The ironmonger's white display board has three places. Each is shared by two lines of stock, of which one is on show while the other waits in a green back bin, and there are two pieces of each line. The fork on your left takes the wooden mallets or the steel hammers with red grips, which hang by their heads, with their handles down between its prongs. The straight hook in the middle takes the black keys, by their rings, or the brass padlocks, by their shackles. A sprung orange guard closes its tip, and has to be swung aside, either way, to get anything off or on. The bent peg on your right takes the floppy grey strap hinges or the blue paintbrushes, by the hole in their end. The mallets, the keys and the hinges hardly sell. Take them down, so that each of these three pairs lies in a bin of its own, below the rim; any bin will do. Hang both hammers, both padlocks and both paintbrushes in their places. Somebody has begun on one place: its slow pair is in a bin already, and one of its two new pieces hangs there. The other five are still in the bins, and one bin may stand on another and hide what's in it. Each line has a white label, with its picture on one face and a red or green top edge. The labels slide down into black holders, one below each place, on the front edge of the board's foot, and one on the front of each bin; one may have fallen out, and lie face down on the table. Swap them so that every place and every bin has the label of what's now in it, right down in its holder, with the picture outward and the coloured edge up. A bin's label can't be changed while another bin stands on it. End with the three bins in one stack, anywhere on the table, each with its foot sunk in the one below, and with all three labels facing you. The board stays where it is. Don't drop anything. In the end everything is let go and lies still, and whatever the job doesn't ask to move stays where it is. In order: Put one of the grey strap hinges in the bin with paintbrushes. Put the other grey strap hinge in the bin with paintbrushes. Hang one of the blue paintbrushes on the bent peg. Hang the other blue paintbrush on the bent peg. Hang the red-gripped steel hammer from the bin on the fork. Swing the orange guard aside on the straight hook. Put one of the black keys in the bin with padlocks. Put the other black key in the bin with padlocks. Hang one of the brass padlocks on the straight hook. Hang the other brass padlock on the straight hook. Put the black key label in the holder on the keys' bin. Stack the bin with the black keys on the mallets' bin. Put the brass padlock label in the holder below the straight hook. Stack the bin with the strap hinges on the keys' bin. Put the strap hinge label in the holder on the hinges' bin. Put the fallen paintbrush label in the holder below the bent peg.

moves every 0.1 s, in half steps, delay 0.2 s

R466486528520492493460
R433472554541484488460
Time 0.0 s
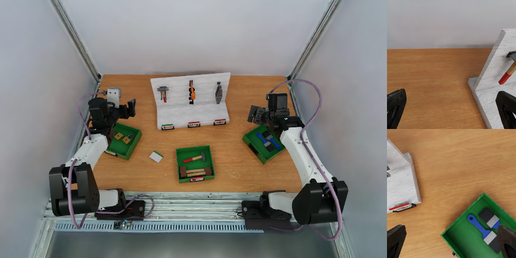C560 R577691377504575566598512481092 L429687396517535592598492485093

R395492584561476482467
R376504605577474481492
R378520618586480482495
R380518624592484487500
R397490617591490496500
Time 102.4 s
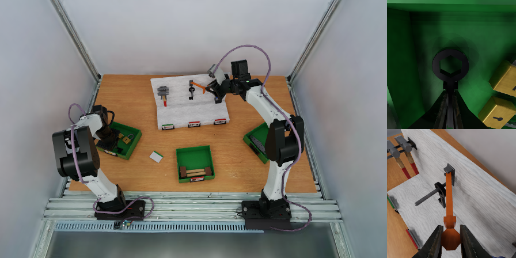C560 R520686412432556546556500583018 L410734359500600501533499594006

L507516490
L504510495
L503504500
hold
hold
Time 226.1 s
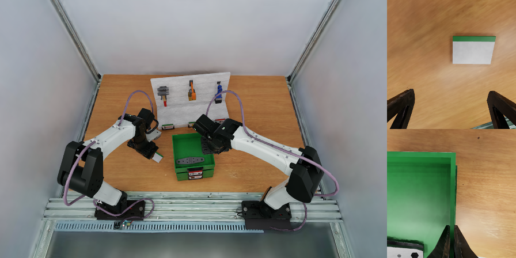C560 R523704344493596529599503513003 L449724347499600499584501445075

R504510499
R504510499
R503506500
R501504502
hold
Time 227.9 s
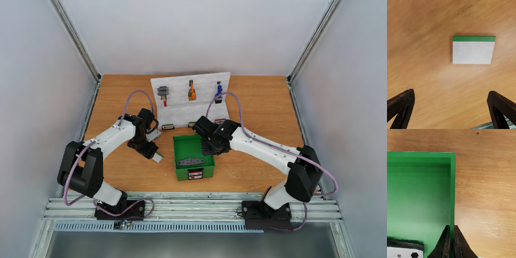C560 R523707344495596528599502512003 L449724347499600499584501445075

R502512499496498495497
R503510498496498495497
R503504498
R502502496
hold
hold
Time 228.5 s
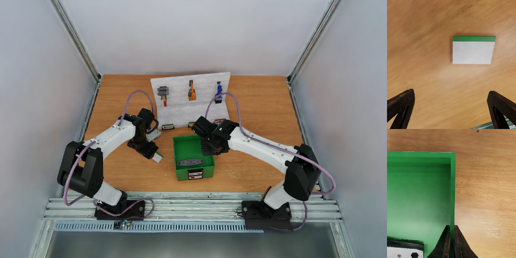C560 R523708344496596526599500512003 L449724347499600499584501445075

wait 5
R502500499499500498540
R502500499499498498540
R503498500499500498540
R503498500500500497535
R504498502500500497531
R504500502500500497517
R506502501
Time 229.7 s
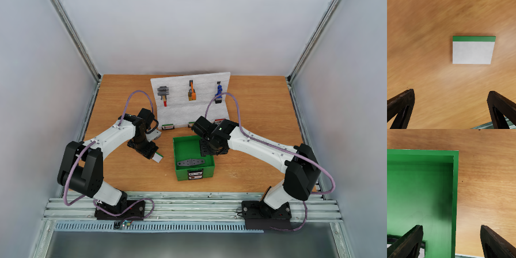C560 R523708343496597525599501513067 L449724347499600499584501445075

R504502502
hold
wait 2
R503482500
R504462502
R504444502
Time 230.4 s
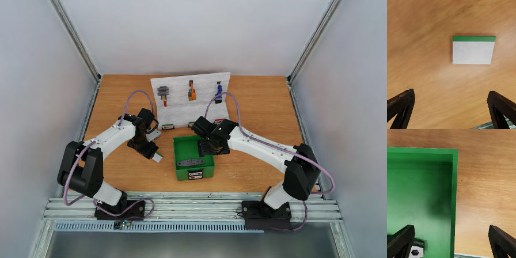C560 R523708343497597525599500513075 L449724347499600499584501445076

R507436500
R545424507505502496500
R582414517508502494500
R617426556525502497500
R634434586543502501500
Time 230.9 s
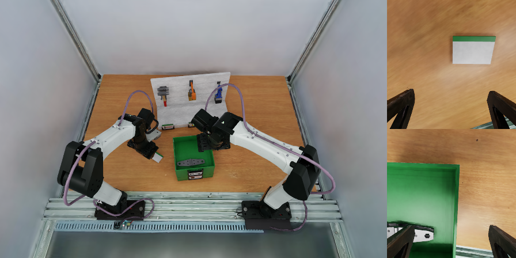C560 R523697345495596526599501513075 L449724347499600499584501445076

R620478613560498504500
R595524631568494502500
R551570648571492503500
R518582665577490504500
R484584662579490510500
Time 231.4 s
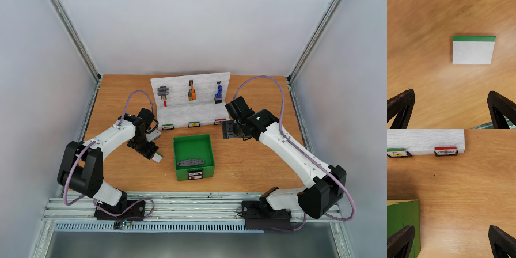C560 R548693360497588548600500507075 L449724347499600499584501445076

R465582656578492512500
R451570630569494514500
R443560606559498514500
R446534576549500514500
R450508556542500514500
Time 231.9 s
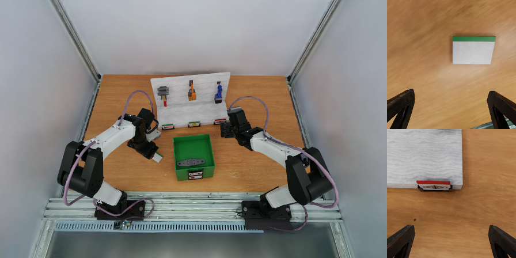C560 R548718381494572569599496512075 L449724347499600499584501445076

R458490538535500514500
R469494525528502512500
R484498512519502509500
R490496503513502508500
R496494498510502507500
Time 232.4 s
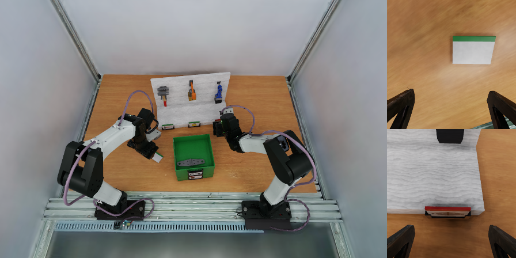C560 R541725390491560579599498512075 L449724347499600499584501445076

R498494497509502506500
R498496494508502504500
R499498491506502505500
R498498494505502504500
R497494500505502504500
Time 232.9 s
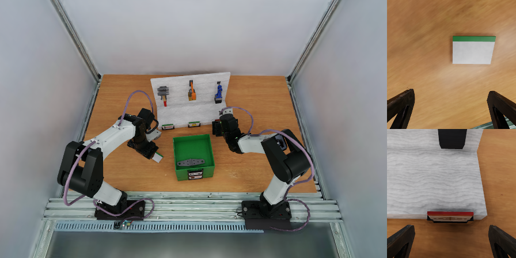C560 R540725390491558581599498512075 L449724347499600499584501445076

R498490504505502504500
R498494501
hold
hold
hold
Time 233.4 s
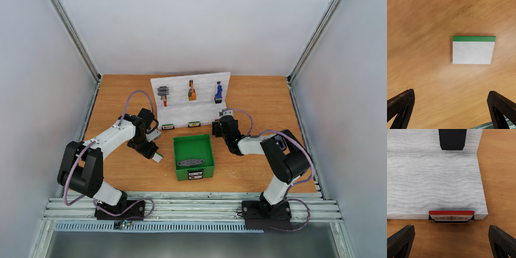C560 R540724390491555583599499511075 L449724347499600499584501445076

hold
R499506513
R499512526500498500500
R497518537
R494520546
R490510551
R488498555505496504500
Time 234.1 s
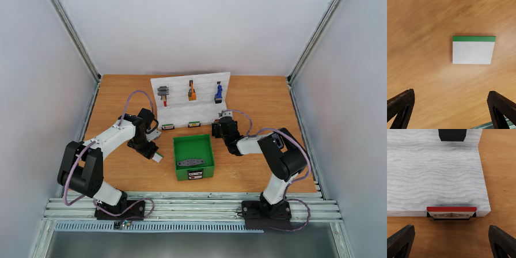C560 R540728390492557582599499511075 L449724347499600499584501445076

R489490543505496504500
R490488534505496504500
R490486524504494502500
R492488523504494502500
R492488523504494502500
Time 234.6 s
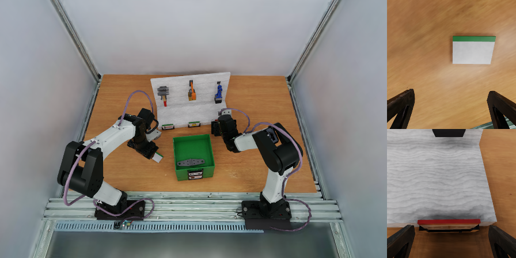C560 R540731394493557582600499509075 L449724347499600499584501445076

R492488523504496502500
R493490520
R494492512
R497498502
R500500500
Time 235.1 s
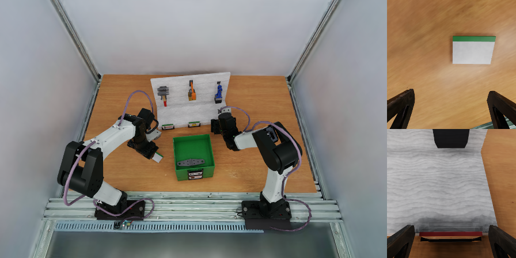C560 R539730397491556582599500511075 L449724347499600499584501445076

hold
hold
R502500499500500500460
R502500499500500500460
R502500499500500500460
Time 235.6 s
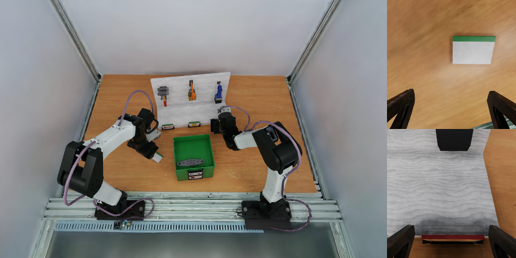C560 R539729397490556582599500512069 L449724347499600499584501445076

R499500498500500500460
R499500498500500500460
R499500498500500500460
hold
hold
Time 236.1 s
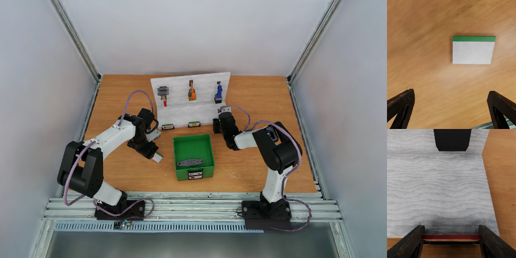C560 R539729397490556582599500511055 L449724347499600499584501445076

R502492496496500498490
R506482491492500496490
R505464494495500496490
R504446495498500497490
R500448497500500500490
R500458500503500500490
R502476499
R502484499
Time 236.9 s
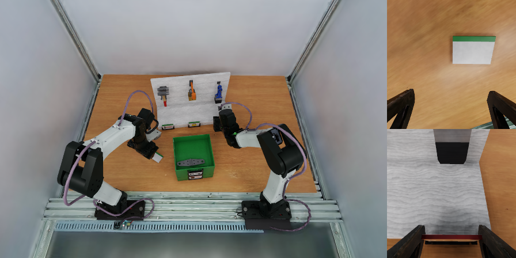C560 R539724398491556582599500512055 L449724347499600499584501445076

R503484500
R502484499
R502484499
R500484500
R503484500
R501484502
R500488503
R498496501
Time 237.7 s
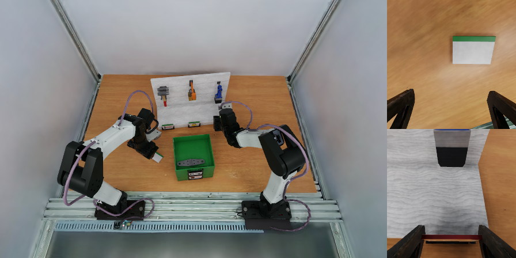C560 R539723397491556582599500512055 L449724347499600499584501445076

hold
R502504499
R503504500
R503504500
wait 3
R506472474
R511440447498500501490
R519404414
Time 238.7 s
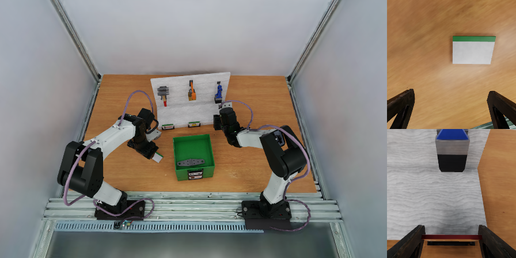C560 R539721398490556582599500512055 L449724347499600499584501445076

R525388385
R519410363492500499490
R517442349482502496490
R504476342475504493490
R496494338474506492490
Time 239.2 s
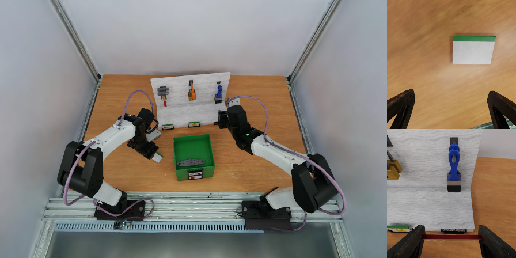C560 R540693384485547587599504514055 L449724347499600499584501445076

R480504339476510490490
R469502345480514493490
R457506356485518493490
R453516364490522493490
R451536382494526492490
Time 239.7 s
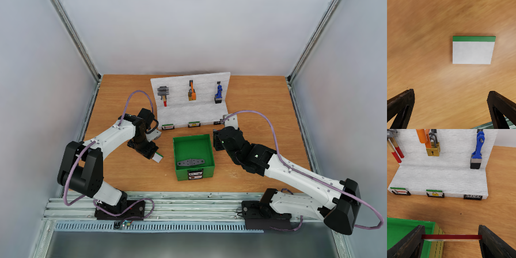C560 R529684352478553582597506522055 L449724347499600499584501445076

R448546394497528492490
R461544419501528494490
R469534441505526496490
R483524463507522500490
R487518472509518499490
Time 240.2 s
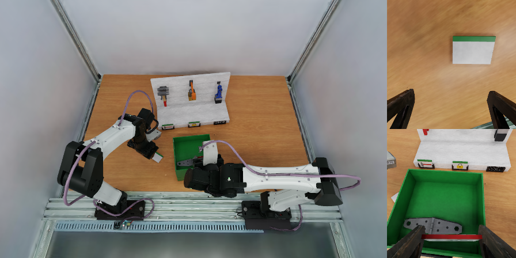C560 R512689328481559578598505520055 L449724347499600499584501445076

R491514481509514499490
R494512485509510496490
R501508494508508494490
R507504500510506493490
R511502505510506493490
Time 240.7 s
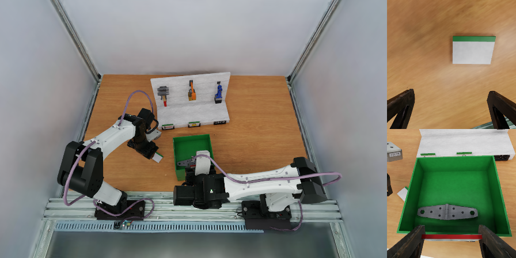C560 R506692321485559579599507514055 L449724347499600499584501445076

R511502505510504490490
R511502505510504490490
R511502505510502490490
R510502503509502491490
R507500502505502494490
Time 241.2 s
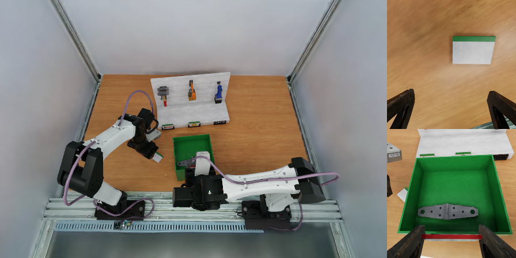C560 R506692321486558580599507512055 L449724347499600499584501445076

R504502502
R501502502
hold
hold
hold
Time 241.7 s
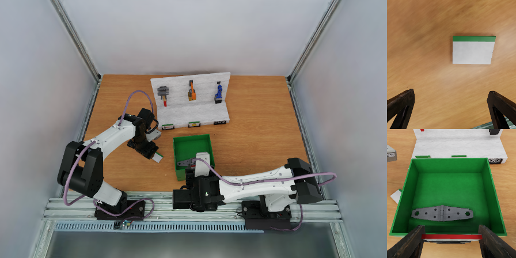C560 R508693322489556582599503511055 L449724347499600499584501445076

R497502500
R494504499500500497490
R490508497
R488512497501500494490
R493514500501500494490
R498512504
R501506504
R501504504
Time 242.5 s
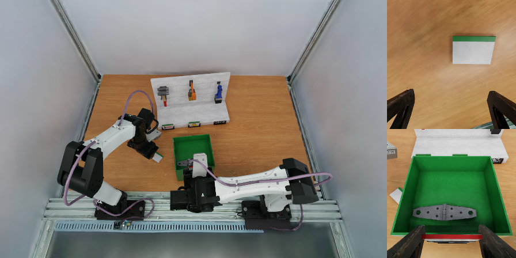C560 R506694321490556582599501511055 L449724347499600499584501445076

R501506504
R501506504
R501504504
R501504504
R502506503
R503506500
R506506501
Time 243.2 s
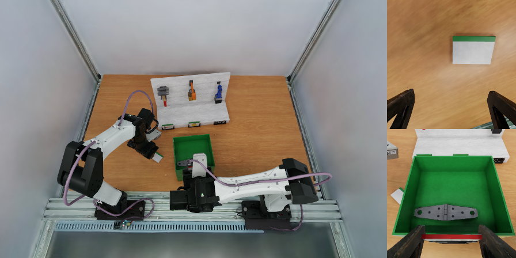C560 R505694321490556582599502511055 L449724347499600499584501445076

R506506501
R506506501
R506504501
hold
hold
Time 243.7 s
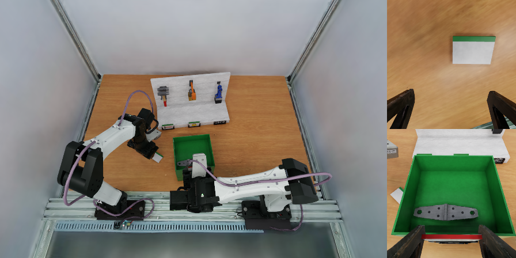C560 R505695321490556582599501512055 L449724347499600499584501445076

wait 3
R500502500499500498490
R499506498
R497510500499500496490
R497512500500500493490
R497512500498500494490
R497512500
R499508498
R499508498
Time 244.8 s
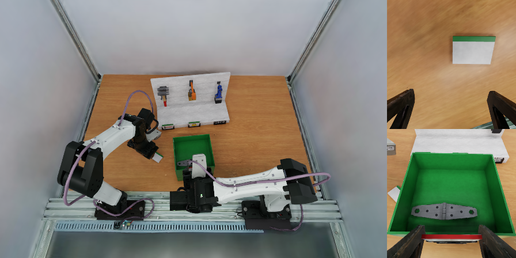C560 R506696321491556582599499512055 L449724347499600499584501445076

R499508498
R499508498
R499506498
R499506498
hold
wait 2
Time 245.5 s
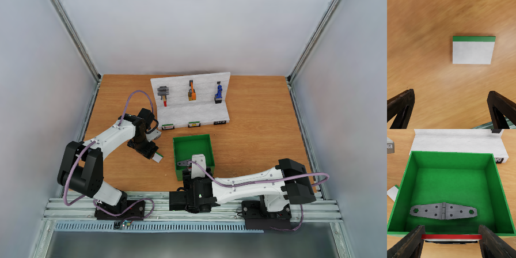C560 R506697322492556583599498512055 L449724347499600499584501445076

hold
R499506498500500503490
R502512499499500506490
R500518500
R501522502499502506490
R502524499
R500522500
R499518498
R500514500
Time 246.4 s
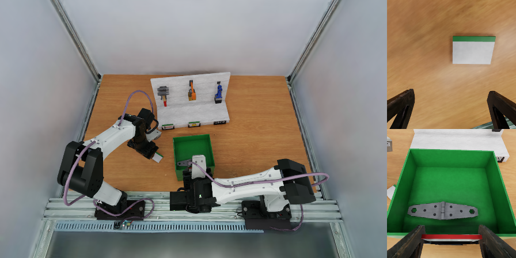C560 R506699322491555583599498512055 L449724347499600499584501445076

R499512498
R499510498
R499510498
R499510498
R499510498
R499506498
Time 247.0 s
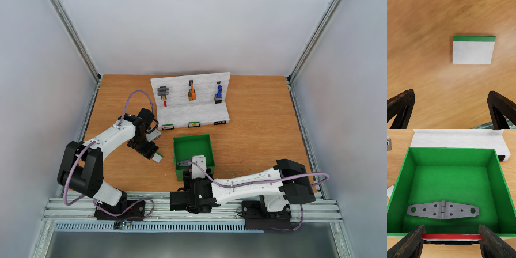C560 R506700322491555583599499511055 L449724347499600499584501445076

R500504500
hold
hold
hold
hold
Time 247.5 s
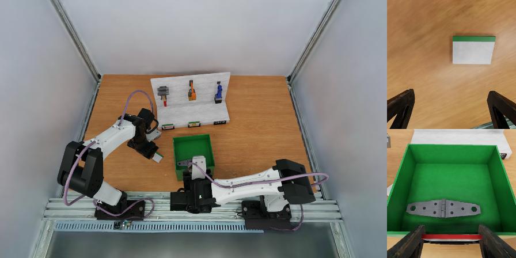C560 R506701322491556582599499511055 L449724347499600499584501445076

R502500499500500500522 L521514505503496498500
R502500499500500500522 L544528510505494496500
R502500499500500500520 L553542508504494495500
R500498500 L555554504500496497500
R499482486 L534560500
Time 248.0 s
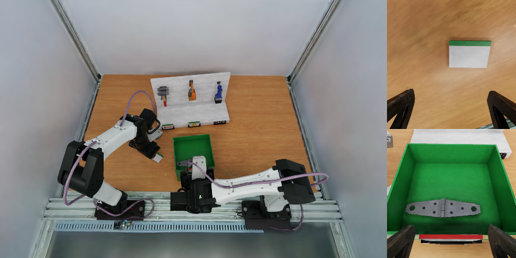C560 R506701322491556582599499511075 L454726348500600501583501445076

R502468472500498500500 L518562494497498500500
R503454463 L503558490
R500444456 L499552488
R499454468 L499544488496498501500
R501468482 L498540487
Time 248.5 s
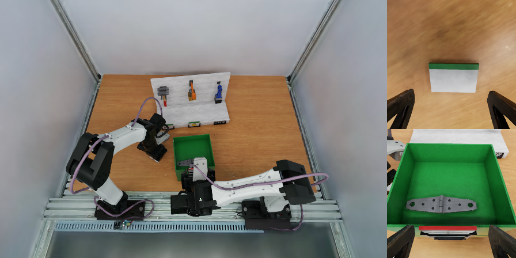C560 R506699319491556582599500511075 L458733348500600501584501445076

R504482492 L497532485494498502500
R499486496 L494526482494498502500
R494484495 L494520482494500502500
R491484494 L495518484494500502500
R491486494 L495518484494500502500
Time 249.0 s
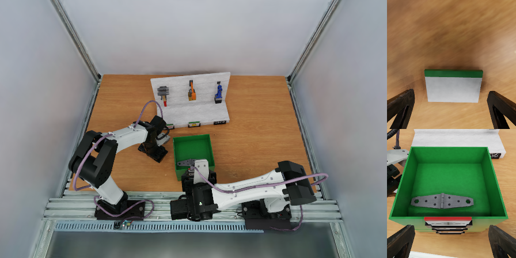C560 R507696317492556582599500510075 L458737348500600501584501446076

R495492496 L495518484494500502500
L495518484494500502500
L494516485494500502500
L497510490
L500502497
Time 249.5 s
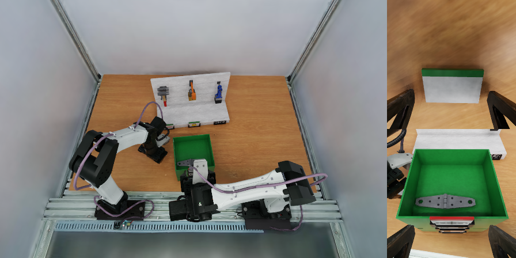C560 R506694316491556582599500511075 L458739346499600499584501445076

hold
hold
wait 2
R530480480493502500500 L500500500499500498460
R559460462484504499500 L499500498499500498460
R594442449464510504500 L499500498500500500460
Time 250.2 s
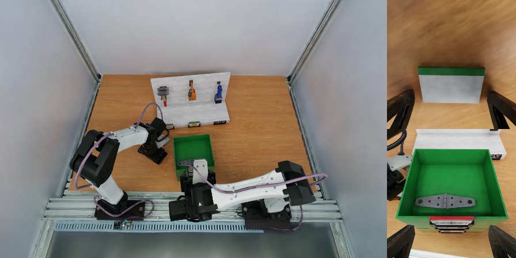C560 R506694316491556582599500511075 L458739346499600499584500446069

R620430450443518510500 L500500497500500500460
R624436467430518519500 L499480498500500500460
R617452474423514524500 L496460498499500498460
R598476485428502530500 L486422478501504494490
R577488491434490538500 L475382459502510489490
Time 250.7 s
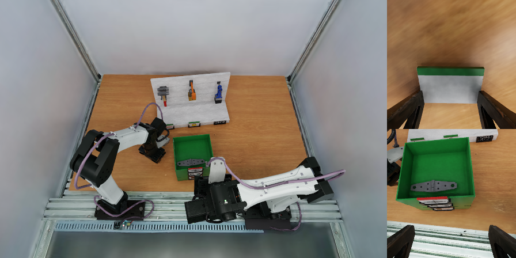C560 R519682308487573568599512506075 L458739346499600498584500446055

R555500494451474548500 L493344446507524473490
R536510499464464556500 L509330434507538463490
R511512502485454561500 L540340429503550453490
R488504507503448565500 L561354428498558450490
R470498510524440567500 L582372433497562448490
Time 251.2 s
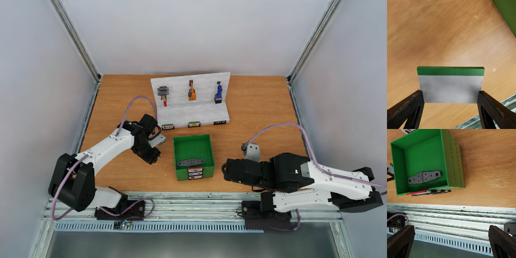C560 R539678311464583543591541496075 L458718338513599502578492438055

R459492515540436565500 L597380437499564444490
R454482519556434560500 L610388444501564440490
R450472516571430557500 L617390454504562438490
R448466513582426549500 L627394464506562434490
R451466514591428543500 L636402473506562434490
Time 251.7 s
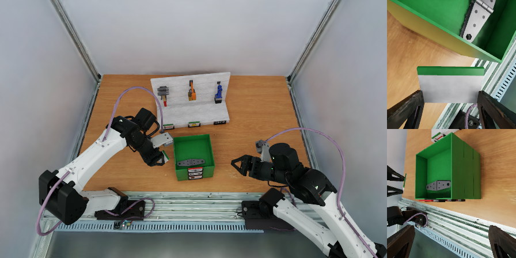C560 R544682319435562545573568511075 L473698328541591492547471417055

R456462515597432535500 L647414485508560433490
R463464514603438529500 L657420495510560429490
R469464512602446522500 L665432509511556427490
R475464513601454516500 L670440520513554426490
R481466509589462510500 L650458529513544436490
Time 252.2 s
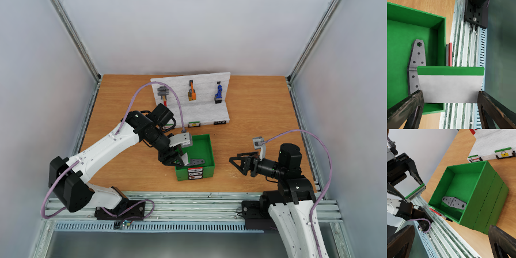C560 R540684326415530544552567553075 L497688323562573471505460408055

R486468508581468506500 L630470532514534445490
R489474505566474502500 L598474533514524455490
R492486503556478502500 L578474530515518462490
R495492496540484501500 L560470525514514468490
R496494491530488500500 L550472521513512473490
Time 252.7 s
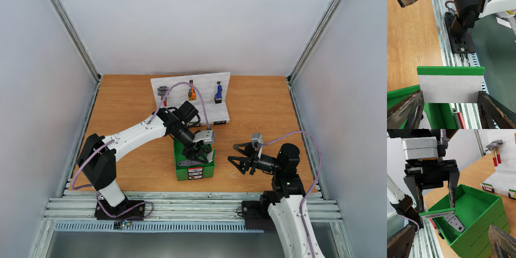C560 R538681330408509539539542582075 L520691327570558457477462411055

R496496488523490501500 L535468514512510476490
R496500488517490500500 L525464511510508480490
R498504487513490501500 L520462507510506480490
R498506487510490500500 L516460505510506483490
R497506490510492500500 L516462505508506484490
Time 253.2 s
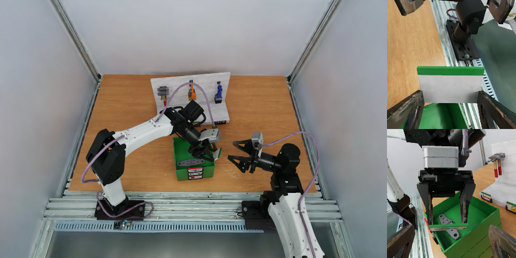C560 R538679331407505537537533587075 L525692330572554456472465411055

R499502491507494500500 L515464504508506484490
R499500496 L512468503507506485490
L508480501503504490490
L503490500
L500496500
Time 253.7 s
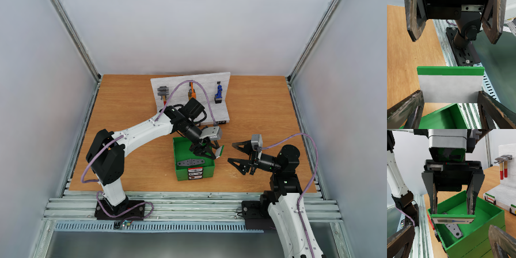C560 R537680329406503533533529590075 L527688331574551456468469410055

L500500500
hold
hold
R491500514498508501500
R480496527500512500500
R470498530499512498500
